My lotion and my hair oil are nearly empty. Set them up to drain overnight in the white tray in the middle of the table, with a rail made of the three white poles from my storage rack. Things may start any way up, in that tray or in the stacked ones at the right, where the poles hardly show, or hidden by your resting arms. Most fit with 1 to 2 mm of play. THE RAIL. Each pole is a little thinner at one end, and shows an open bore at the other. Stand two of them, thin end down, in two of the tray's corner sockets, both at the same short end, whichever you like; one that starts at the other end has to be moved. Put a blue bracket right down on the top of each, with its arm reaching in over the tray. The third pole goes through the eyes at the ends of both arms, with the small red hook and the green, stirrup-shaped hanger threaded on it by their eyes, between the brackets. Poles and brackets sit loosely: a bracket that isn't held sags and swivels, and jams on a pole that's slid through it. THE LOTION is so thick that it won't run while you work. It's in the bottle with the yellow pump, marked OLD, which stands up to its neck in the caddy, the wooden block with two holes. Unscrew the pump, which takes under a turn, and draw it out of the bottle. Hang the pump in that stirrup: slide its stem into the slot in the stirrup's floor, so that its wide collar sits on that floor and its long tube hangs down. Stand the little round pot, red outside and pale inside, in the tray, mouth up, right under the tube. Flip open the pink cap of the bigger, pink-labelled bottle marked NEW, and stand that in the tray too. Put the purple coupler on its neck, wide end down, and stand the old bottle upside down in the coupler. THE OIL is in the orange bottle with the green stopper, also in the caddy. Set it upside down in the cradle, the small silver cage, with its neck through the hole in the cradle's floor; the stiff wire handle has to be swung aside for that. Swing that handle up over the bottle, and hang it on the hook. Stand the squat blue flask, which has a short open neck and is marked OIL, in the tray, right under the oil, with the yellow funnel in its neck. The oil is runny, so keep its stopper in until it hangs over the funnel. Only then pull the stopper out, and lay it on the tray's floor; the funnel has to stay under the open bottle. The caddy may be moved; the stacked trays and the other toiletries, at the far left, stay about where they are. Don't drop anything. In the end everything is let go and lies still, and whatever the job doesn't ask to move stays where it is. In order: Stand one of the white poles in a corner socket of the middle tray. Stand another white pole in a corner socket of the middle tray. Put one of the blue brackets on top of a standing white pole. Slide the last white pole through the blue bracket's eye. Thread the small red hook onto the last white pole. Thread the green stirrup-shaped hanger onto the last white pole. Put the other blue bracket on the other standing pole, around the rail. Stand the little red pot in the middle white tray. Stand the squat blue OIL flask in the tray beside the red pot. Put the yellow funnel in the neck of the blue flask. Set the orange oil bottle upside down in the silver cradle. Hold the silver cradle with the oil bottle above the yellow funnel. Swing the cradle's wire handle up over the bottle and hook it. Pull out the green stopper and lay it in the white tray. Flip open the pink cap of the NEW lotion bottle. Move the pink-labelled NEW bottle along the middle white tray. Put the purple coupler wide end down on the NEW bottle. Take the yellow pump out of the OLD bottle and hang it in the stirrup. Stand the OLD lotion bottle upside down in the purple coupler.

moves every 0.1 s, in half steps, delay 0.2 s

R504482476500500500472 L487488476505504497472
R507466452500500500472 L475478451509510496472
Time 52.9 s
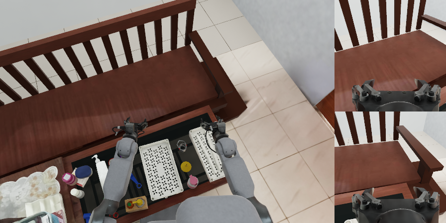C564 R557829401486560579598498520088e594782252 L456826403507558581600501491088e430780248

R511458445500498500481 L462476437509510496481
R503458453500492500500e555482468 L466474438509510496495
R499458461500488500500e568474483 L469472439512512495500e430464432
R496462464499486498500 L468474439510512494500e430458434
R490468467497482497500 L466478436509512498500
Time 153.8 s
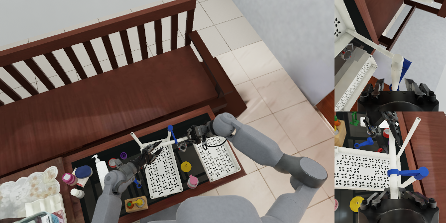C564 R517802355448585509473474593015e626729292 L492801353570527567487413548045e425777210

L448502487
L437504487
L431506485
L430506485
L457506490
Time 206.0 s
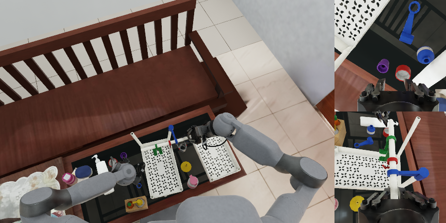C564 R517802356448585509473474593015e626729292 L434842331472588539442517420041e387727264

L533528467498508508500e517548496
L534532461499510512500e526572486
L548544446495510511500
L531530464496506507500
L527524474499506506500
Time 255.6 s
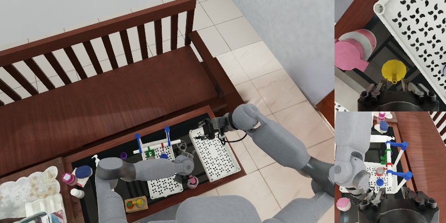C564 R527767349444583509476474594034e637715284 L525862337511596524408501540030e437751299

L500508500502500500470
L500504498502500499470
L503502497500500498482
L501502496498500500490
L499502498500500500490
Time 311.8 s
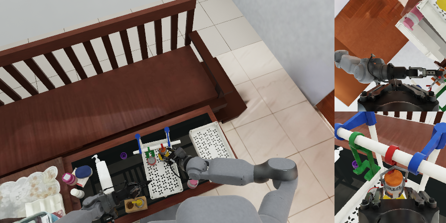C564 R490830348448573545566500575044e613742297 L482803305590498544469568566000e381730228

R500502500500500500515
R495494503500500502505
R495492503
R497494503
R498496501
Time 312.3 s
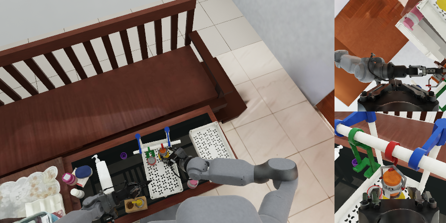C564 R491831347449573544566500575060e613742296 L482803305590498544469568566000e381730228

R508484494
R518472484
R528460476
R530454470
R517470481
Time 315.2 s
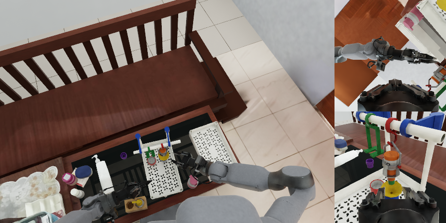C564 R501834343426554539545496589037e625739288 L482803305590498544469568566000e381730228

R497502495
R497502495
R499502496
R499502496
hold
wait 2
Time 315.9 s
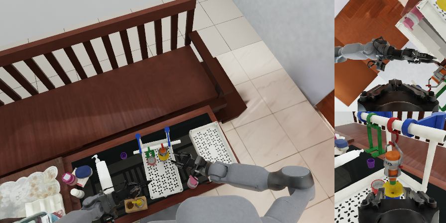C564 R501835342426554539544496590037e624739288 L482803305590498544469568566000e381730228

R483512510
R469520517
R473516516
R484514515
R484514515
R483512512
R487510511
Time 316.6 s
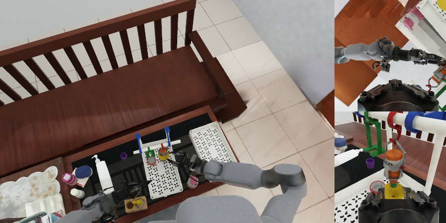C564 R494839345425554539544496590037e619743291 L482803305590498544469568566000e381730228

R492508508
R490506508
R490506508
R490506508
R494504507
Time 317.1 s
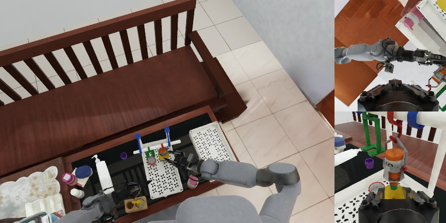C564 R491841347426554539544496590037e615745292 L482803305590498544469568566000e381730228

R497502505502502500463
R499500504502502500463
R500500500500500500476
R501498502500500500483
R501498502500500500483
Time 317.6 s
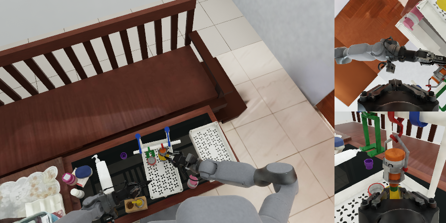C564 R490842347426554539544496590018e614746293 L482803305590498544469568566000e381730228

R501498502500500500483
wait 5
R500506500
R500512500
R498516500
R499520496
R504524493
R504524493
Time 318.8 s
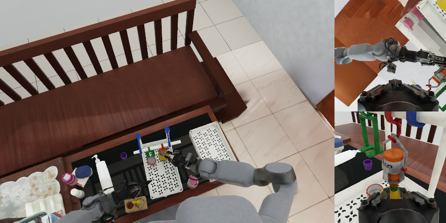C564 R490843349425553540544496589018e613747293 L482803305590498544469568566000e381730228

R498512493
R495506495
R497504495
R498504493
R498504493
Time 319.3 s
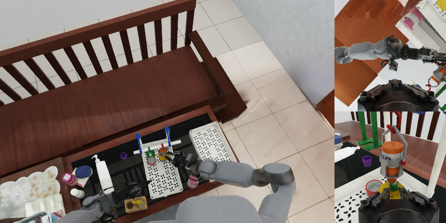C564 R490846348426554540545496589018e612748293 L482803305590498544469568566000e381730228

R498502493
R497502495
hold
hold
hold
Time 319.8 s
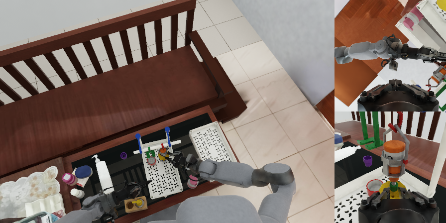C564 R490846347425554539544496590018e612748293 L482803305590498544469568566000e381730228

hold
R511498497
R521498491
R530494487
R531488483
R540478479
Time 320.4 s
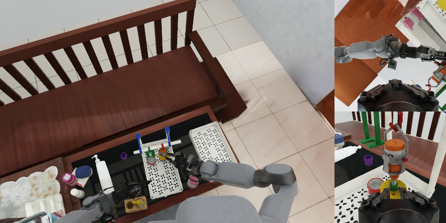C564 R493846346426554539544496590018e615747291 L482803305590498544469568566000e381730228

R549470477
R508480467
R462490454500500502490
R438496442
R445510446497498503490e480536489
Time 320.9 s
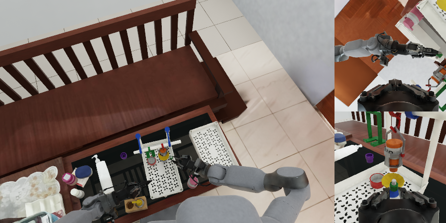C564 R497841339426554540545496589018e621745288 L482803305590498544469568566000e381730228

R448518450e476540488
R457520459
R459530463500498502490
R461542464
R467546465
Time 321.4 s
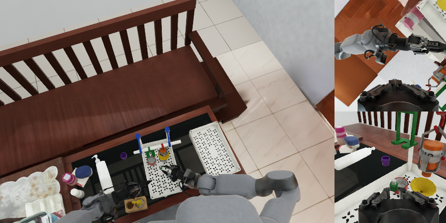C564 R484845327424552538543498590018e615753286 L482803305590498544469568566000e381730228

R482526481
R487522487
R486524488
R482524481
R489522487500500502490
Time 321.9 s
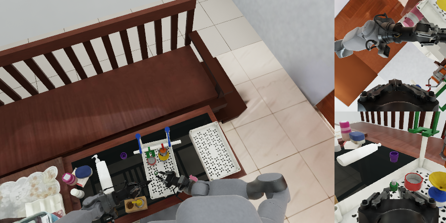C564 R478852321424552538543498590018e608759286 L482803305590498544469568566000e381730228

R492518492e491516487
R494516492
R493512494
R491510496
R493510496
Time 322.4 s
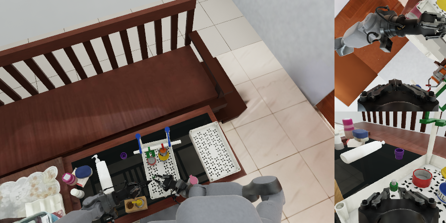C564 R475857317423552537543499590018e605763283 L482803305590498544469568566000e381730228

R493508496
R499506498
hold
hold
hold
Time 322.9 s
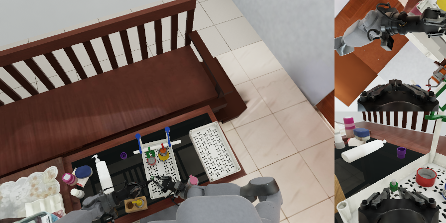C564 R474858316423552538543499590018e603764283 L482803305590498544469568566000e381730228

R500510500
R500516500499500498490
R500518498
R500516498499500496490
R499514498
R498512500
R500516500
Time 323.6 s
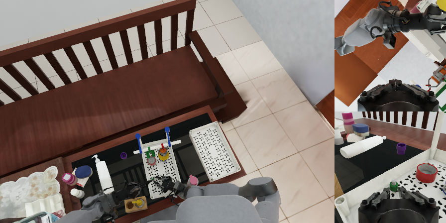C564 R474862316424553537543498590018e601765283 L482803305590498544469568566000e381730228

R500512498
R499504498498500500518
R500500500498500500518
R500500500498498500515
hold
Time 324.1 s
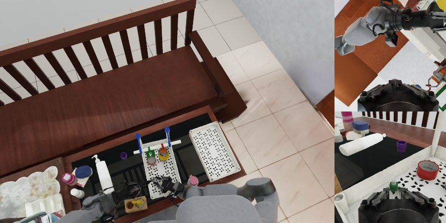C564 R474864316425554537543498590031e600766283 L482803305590498544469568566000e381730228

hold
hold
hold
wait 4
R500464500500486498540
R499428498501472494540
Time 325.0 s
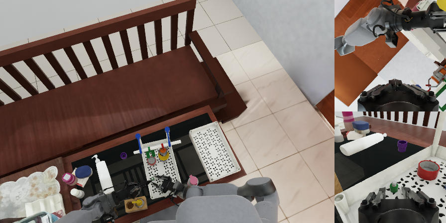C564 R474864316424554536542499591035e602763285 L482803305590498544469568566000e381730228

R502410509503466495530
R500412498503464497511
R520434501503464495500
R534448502503464495500
R553466509504466493500e533446516
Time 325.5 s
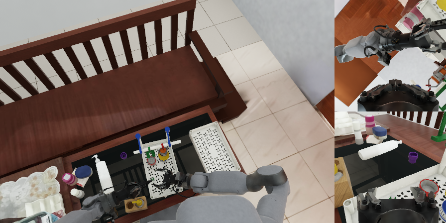C564 R476846315420558513513497599075e609750293 L482803305590498544469568566000e381730228

R564476509504466493500e531452509
R569488513502470492500
R572496517504472493500
R555502511503480497500
R555504511501480496500
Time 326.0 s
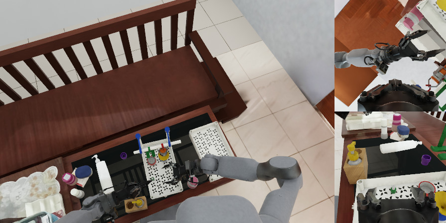C564 R490841316423563491485495599075e615738297 L482803305590498544469568566000e381730228

R565504505501474494500
R557502518503480495500
R558504514503480495500
R566504508501474494500
R555504511501480494500
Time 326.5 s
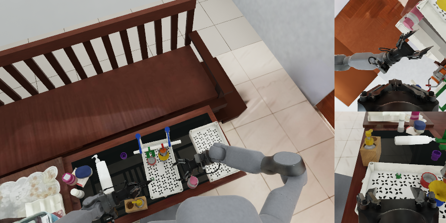C564 R505841318428566477465495594075e617732300 L482803305590498544469568566000e381730228

R554506515503478495500e495498505
R563508505501470494500e490502506
R546506513503482495500
R540514512503482495500
R542516504501474496500
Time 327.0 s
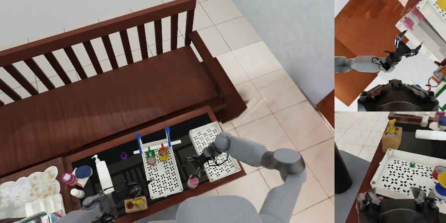C564 R521842319439569462445496583075e615730302 L482803305590498544469568566000e381730228

R539520509501478494500
R529530507502486492500
R526542502502488492500e477528501
R530548497500490490500e480534497
R532554493500492490500
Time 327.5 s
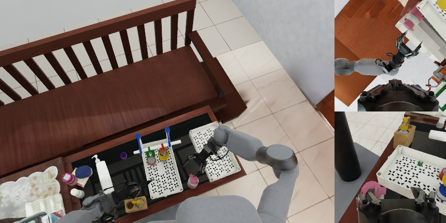C564 R525842321446570452430494571077e609731305 L482803305590498544469568566000e381730228

R536560488501492488500
R538566487499492487500
R540572487499492487500
R540578489501492488500
R540582489501494488500e473548491
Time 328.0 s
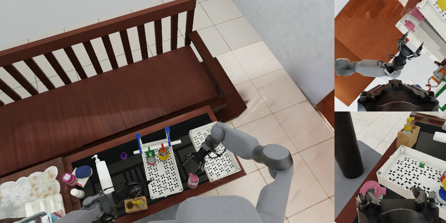C564 R524842322449570450426495567077e606734306 L482803305590498544469568566000e381730228

R540580489499494487500e476548490
R539580485498498489500
R540580481498498489500
R542580479498498489500
R543580477498498489500
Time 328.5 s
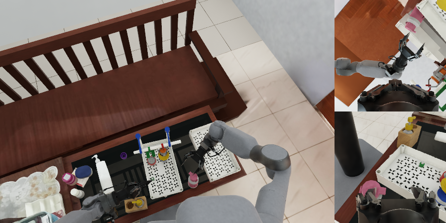C564 R524842324451571450425494566077e605735306 L482803305590498544469568566000e381730228

R543582477498498489500
R543582475497498489500
R541580475497498489500
R541582475497498489500
R541582475498498489500
R539582474498498489500
R542580473497496489500
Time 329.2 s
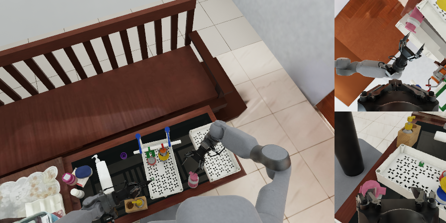C564 R524842324450571450425494566077e605735306 L482803305590498544469568566000e381730228

R542580471497496487500
R542582473497498489500
R541580475498498489500
R500500500500500500500
R500500500
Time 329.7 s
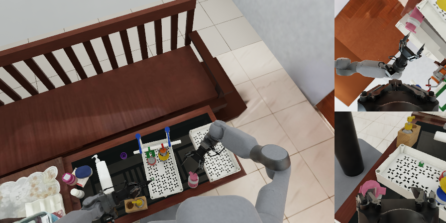C564 R524842324450571450425494566077e605735306 L482803305590498544469568566000e381730228

R502496499
R500496498
hold
hold
hold
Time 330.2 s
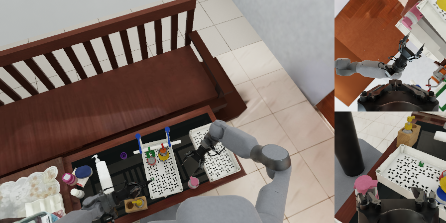C564 R524841324451571450425495566077e605735306 L482803305590498544469568566000e381730228

hold
R523470483509494490500
R545438468517486479500
R539464466519484482500
R525512463515484487500
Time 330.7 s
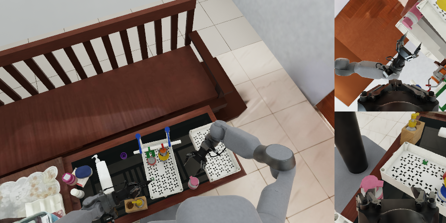C564 R529838322457576452423497564077e609732305 L482803305590498544469568566000e381730228

R518524467508490492500
R512522484505496495500
R508528492505496495500
R509532490505496497500
R505528489504496499500e502516492
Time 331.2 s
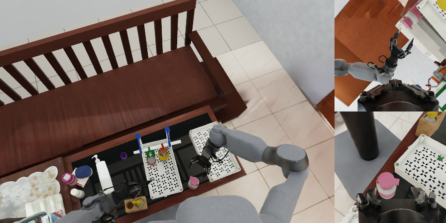C564 R535840317469585457418499557077e616725303 L482803305590498544469568566000e381730228

R505522489503498497500
R502516492
R501514494502498499500
R503516495
R502514492
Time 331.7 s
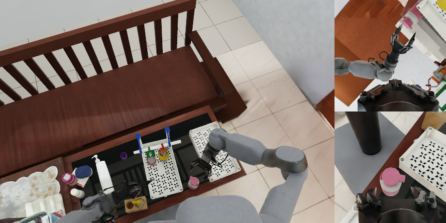C564 R537845316473587460416499555077e616727302 L482803305590498544469568566000e381730228

R502516492502498499500
R501510496
R497504495
R497502497
hold
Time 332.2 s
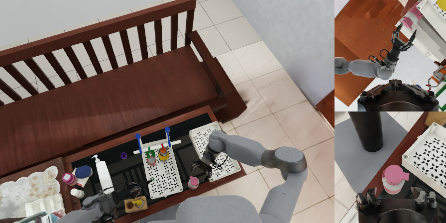C564 R539848315474588461416499554077e616728302 L482803305590498544469568566000e381730228

hold
hold
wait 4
R494520490
R489534485
R492532484
